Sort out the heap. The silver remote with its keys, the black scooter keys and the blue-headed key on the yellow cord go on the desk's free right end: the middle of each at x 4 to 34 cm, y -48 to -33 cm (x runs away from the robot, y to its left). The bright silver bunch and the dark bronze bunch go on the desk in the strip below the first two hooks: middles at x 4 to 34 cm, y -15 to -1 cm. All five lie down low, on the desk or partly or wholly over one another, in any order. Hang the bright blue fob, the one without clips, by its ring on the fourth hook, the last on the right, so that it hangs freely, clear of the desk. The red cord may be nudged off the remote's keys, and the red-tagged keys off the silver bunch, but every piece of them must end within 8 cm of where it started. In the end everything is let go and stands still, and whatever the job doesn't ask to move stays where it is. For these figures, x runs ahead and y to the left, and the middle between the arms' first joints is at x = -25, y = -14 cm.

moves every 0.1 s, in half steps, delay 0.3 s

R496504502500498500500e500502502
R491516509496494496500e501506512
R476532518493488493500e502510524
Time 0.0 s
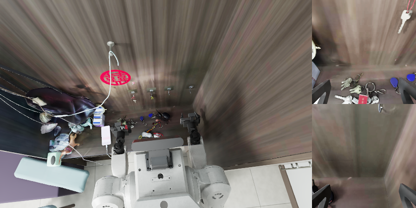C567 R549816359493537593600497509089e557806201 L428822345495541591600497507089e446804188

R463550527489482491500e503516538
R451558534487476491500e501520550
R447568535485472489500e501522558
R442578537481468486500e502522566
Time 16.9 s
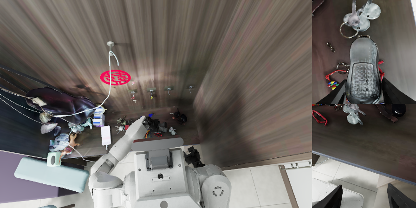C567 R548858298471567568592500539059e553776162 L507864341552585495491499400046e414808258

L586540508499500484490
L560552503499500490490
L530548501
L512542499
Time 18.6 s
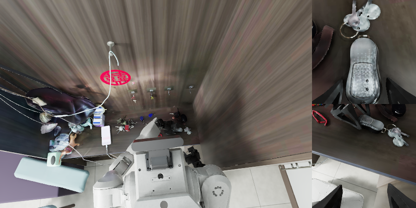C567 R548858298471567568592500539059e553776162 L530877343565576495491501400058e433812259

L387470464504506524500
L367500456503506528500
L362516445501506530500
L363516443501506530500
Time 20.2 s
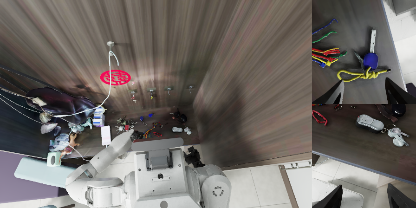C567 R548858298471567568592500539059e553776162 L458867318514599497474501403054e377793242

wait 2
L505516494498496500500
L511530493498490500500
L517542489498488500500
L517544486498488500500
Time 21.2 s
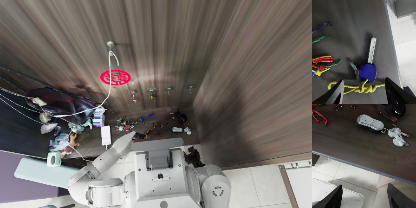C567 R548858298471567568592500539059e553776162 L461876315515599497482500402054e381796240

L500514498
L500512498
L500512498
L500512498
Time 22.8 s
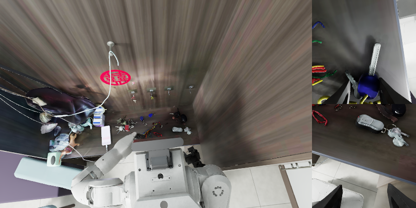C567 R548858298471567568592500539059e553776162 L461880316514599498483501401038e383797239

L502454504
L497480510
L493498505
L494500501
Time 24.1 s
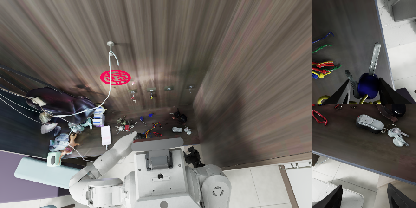C567 R548858298471567568592500539059e553776162 L464869314515599497482500402037e381796240

hold
L530500503
L562500506
L610496508
L646492509
L657490514500498496490e621556535
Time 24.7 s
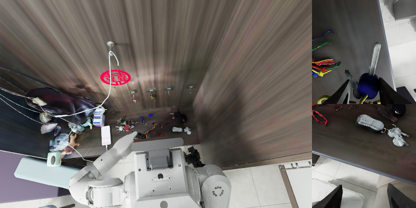C567 R548858298471567568592500539059e553776162 L465870315512599497483499401037e385798242

L655490520e630554530
L657494516e636546528
L670494509e644540531
L678492510500498498490e654534530
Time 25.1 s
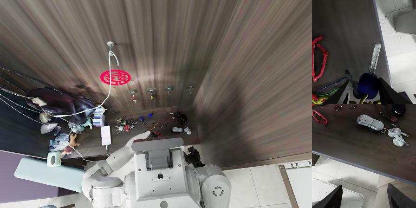C567 R548858298471567568592500539059e553776162 L494869317513599498484500401037e405807248

L688490513e664526529
L688490513e668518525
L688494511e675510520
L662514509e660504504
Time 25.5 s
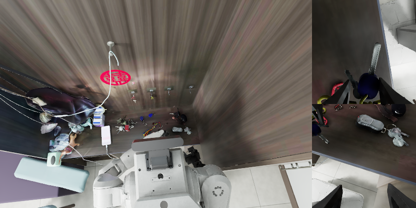C567 R548858298471567568592500539059e553776162 L514870319513599498485500401037e423811252

L638536506e641500499
Re502500500 L597532499e588496506
L557532495e550496503
L525532492
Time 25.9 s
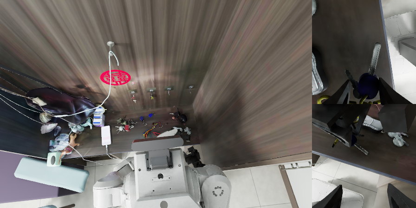C567 R548858298471567568592500539059e553776162 L536872322513599499486501401037e443813254

Re500500500 L502524502e502500504
L500514500
L503510494
L502504500
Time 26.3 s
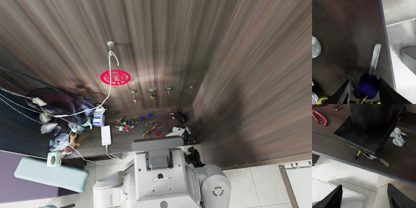C567 R548858298471567569592500539059e553776162 L544879321514599498486500401037e452813255

hold
hold
hold
hold
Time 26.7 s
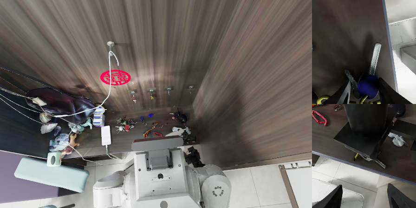C567 R548858298471567569592500539059e553776162 L543880320513599497486499401037e452813255

L500500500500500500514
L500498500500500500514
L498476500500500500512
L496454502
L466436517e476502494
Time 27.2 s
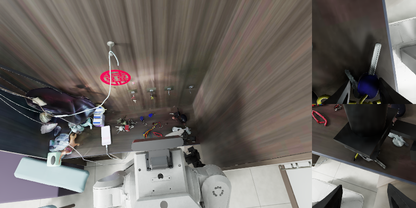C567 R548858298471567569592500539059e553776162 L543880320513599497486499401048e452813255

L433432530502498502500e459504492
L396462541502494502500
L379496533
L366512534500496504500
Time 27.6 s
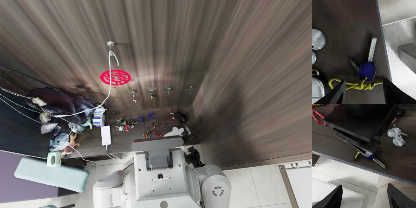C567 R548858298471567569592500539059e553776162 L539867325514599499486501401049e447813256

L364510540500494504500e427500481
L372504535e436498480
L377506529498496502500
L381506527498496502500
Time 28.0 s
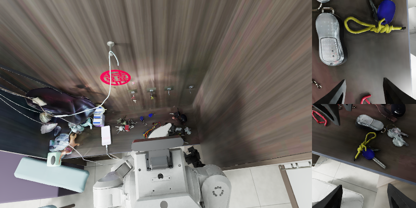C567 R548858298471567569592500539059e553776162 L510866334512599499490501400049e432812255

L375506533500496504500
L366506538502496504500
L370504536500496504500
L374502537500496504506e423474511
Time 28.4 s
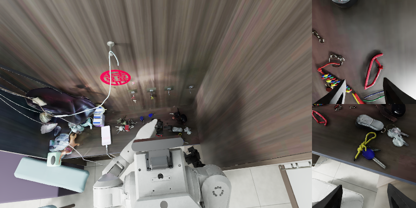C567 R548858298471567569592500539059e553776162 L487867341512599499493500400049e419811253

L376504537500496504506e423472513
L368504542
L363498552502496504500
L369498546502494502500
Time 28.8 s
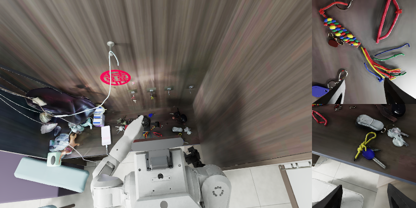C567 R548858298471567569592500539059e553776162 L468868346511599498495498400054e408807254

L374500541502494502500
L374502539e446468517
L372502541500496504500e448466523
L373498545499496506500
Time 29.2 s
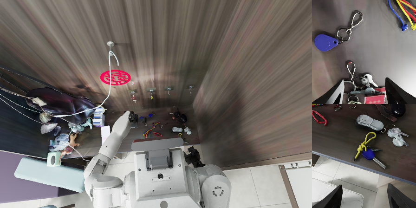C567 R548858298471567569592500539059e553776162 L439868356510599500498500400054e396802257

L384496544502496504500
L417498531
L442500519500496502500
L473500508
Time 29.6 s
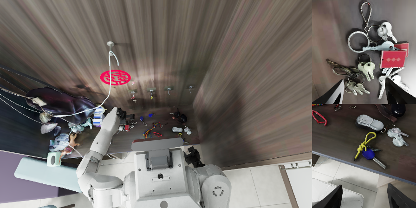C567 R548858298471567569592500539059e553776162 L419868363508600500500500400054e389798259

L496500504
hold
hold
hold
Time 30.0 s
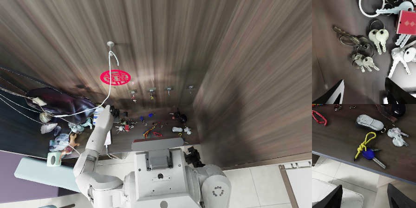C567 R548858298471567569592500539059e553776162 L410868366506600500503499400054e387796261

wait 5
L506514503500504500500
L510528505500506500500
L514540503500508498500
L512542503500508500500
L506534501
L502526502
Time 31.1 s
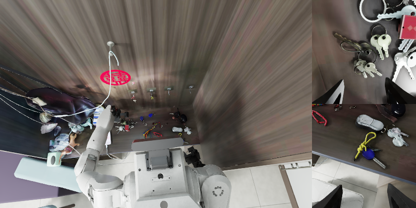C567 R548858298471567569592500539059e553776162 L413873367508600500497500400054e389796262

L498518502
L496514502
L496512500
L498514500
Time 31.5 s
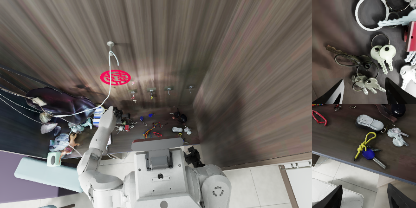C567 R548858298471567569592500539059e553776162 L414878367508600500496500400054e391797263

L498514500
L498512500
L498512500
L498514496
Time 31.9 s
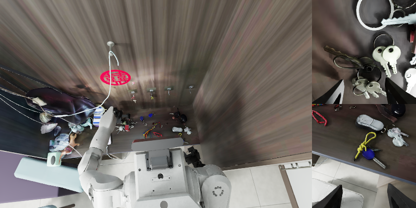C567 R548858298471567569592500539059e553776162 L413880367508600500496500400054e392798264

L498510498498500500465
L498508498500500500465
L498508496500498500478
L498504496500498500482
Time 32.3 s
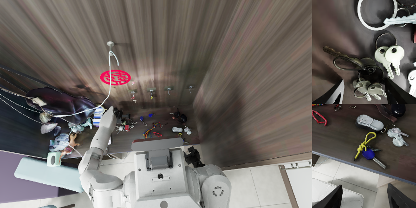C567 R548858298471567569592500539059e553776162 L413881368508600500496500400040e392798264

L498504496500500500482
L498506496500500500482
L498484496
L498464498
L500440498
L494428501
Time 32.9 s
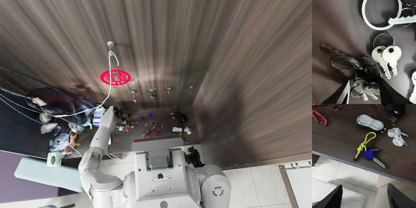C567 R548858298471567569592500539059e553776162 L415879368508600500496501400039e392797264

L490452501
L492484499
L492502495
L494504495
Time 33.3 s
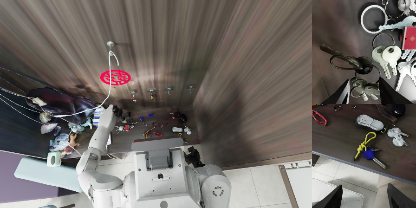C567 R548858298471567569592500539059e553776162 L414869368508600501496501400039e389796263

hold
hold
L524500482
L545500464
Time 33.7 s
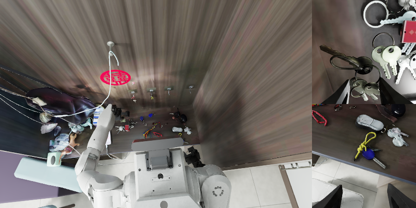C567 R548858298471567569592500539059e553776162 L414869368508600501497501400039e388796262

L580502433
L600506413
L609506403
L607506405498504500490
L606502411
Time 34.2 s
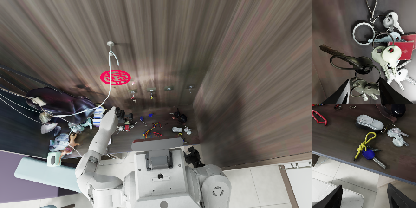C567 R548858298471567569592500539059e553776162 L426868359507600501497502400039e389798256

L606498413
L608498413
L608500411e521514468
L604502417e525514470
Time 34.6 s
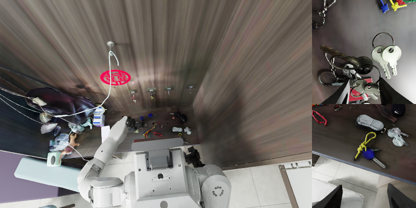C567 R548858298471567569592500539059e553776162 L447869341507600501496501400039e392802247

L593502426
L569522448
L552542460
L526548478
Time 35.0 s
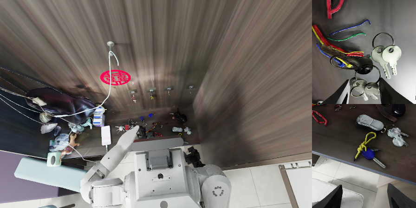C567 R548858298471567569592500539059e553776162 L466869325507600500495500400039e397805240

L511544487e536514477
L504528496e532512481
L504518498
L509508493
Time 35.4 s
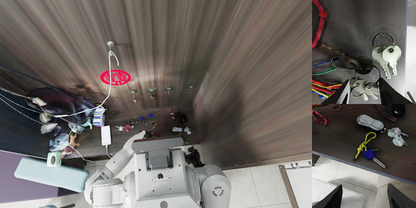C567 R548858298471567569592500539059e553776162 L473878320507600500496500400039e403808236

L504502498
hold
hold
hold
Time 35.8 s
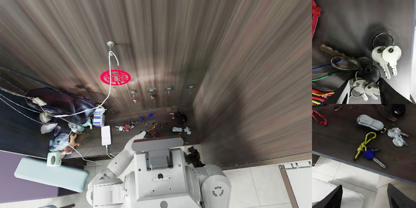C567 R548858298471567569592500539059e553776162 L473880320507600500496500400039e405808234

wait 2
L500500500500500500514
L500498500500500500514
L496476500500500500512
L494452501
L462436521500498500500e476490502
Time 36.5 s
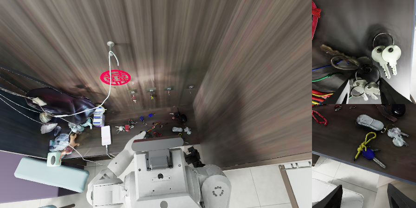C567 R548858298471567569592500539059e553776162 L474879319507600500495500400050e405808234

L424436537500494500500e460484502
L388462556502490498500
L379490555500492496500
L373506555500492496512
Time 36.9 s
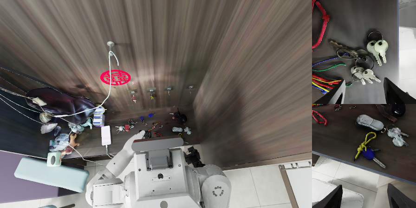C567 R548858298471567569592500539059e553776162 L466867324510600500498500400051e400806234

L371506555500492496512
L375504555498492496507
L374504557498490498500
L380500559500490498500e461476531
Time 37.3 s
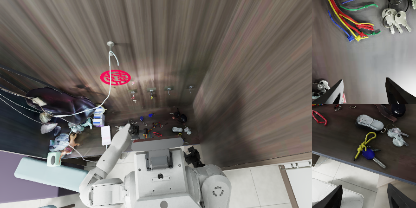C567 R548858298471567569592500539059e553776162 L446867334514599501503501400061e393803236

L386496558500492496500e463476533
L410498544
L435498532502494500500
L472498516
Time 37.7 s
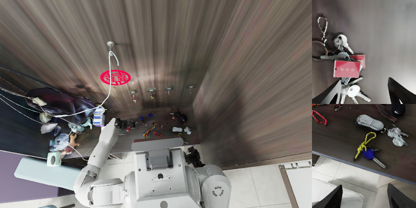C567 R548858298471567569592500539059e553776162 L423868344518598501508499400062e387799240

L496500504
hold
hold
hold
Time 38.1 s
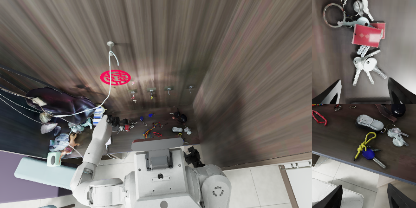C567 R548858298471567569592500539059e553776162 L414867349517599502511500401062e384797242

L506514501498502500500
L512530501498504500500
L518540502500504500500
L518538504500504500500
L510530505
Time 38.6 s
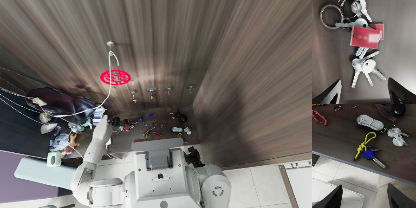C567 R548858298471567569592500539059e553776162 L415870348518598501509499400062e385798243

L501524506
L497516506
L496512504
L498510504
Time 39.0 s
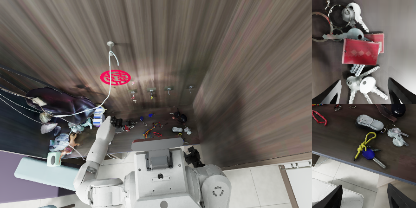C567 R548858298471567569592500539059e553776162 L418877348518598500507499400062e388800244

L500510504
L500510504
L498510504
L498510504
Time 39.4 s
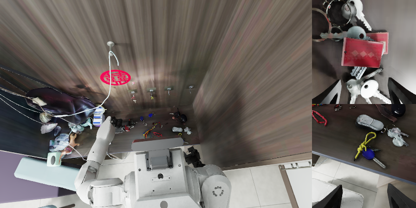C567 R548858298471567569592500539059e553776162 L418880348518598500508499400062e389800244

L498510504
L498510504502500500465
L498508504502500500465
L498506496498500502478
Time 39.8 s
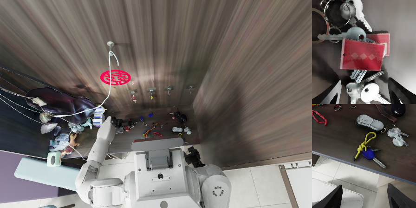C567 R548858298471567569592500539059e553776162 L418881349518598501507499400055e390801245

L498504496500500502484
L498504498500500502484
L498504496500500500484
L495484493
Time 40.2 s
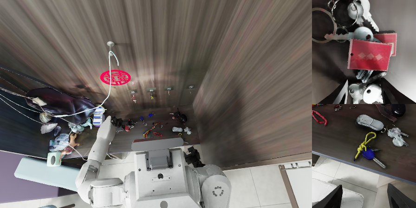C567 R548858298471567569592500539059e553776162 L418881350518598502507500400043e390801245

L491462493
L487440489
L472426493
L476452496
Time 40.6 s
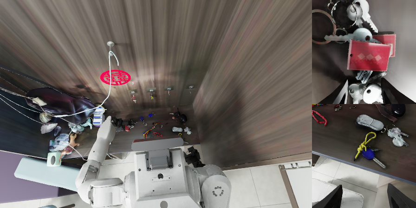C567 R548858298471567569592500539059e553776162 L419877349519598501506500400043e388799244

L486484497
L495504493
L503506492
L500502496
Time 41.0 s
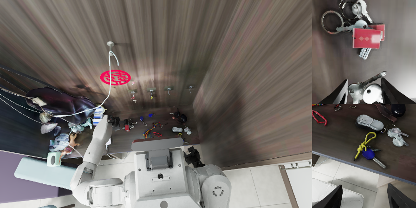C567 R548858298471567569592500539059e553776162 L414868349518598503507501400043e384797242

hold
hold
hold
L528500499498494500490
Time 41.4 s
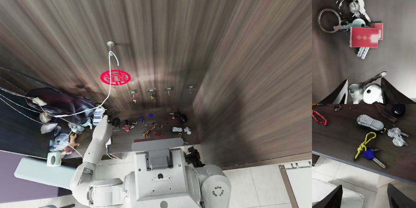C567 R548858298471567569592500539059e553776162 L415869348518598502507501400043e384798242

L558500499498488500490
L604500499500484500490
L637498500502480498490
L646496501502478498490
L646496501500476496490
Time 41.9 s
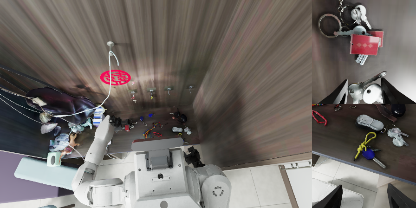C567 R548858298471567569592500539059e553776162 L423869348516599502516500401043e389800243

L632498502500478498490
L626498505502478498490
L594520506502486498490e593532496
L570540506502492498490e593528490
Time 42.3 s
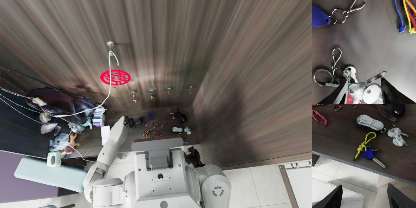C567 R548858298471567569592500539059e553776162 L453870346516599504534499406043e406808243

L538548503
L525546488
L507530495
L498516504e537508489
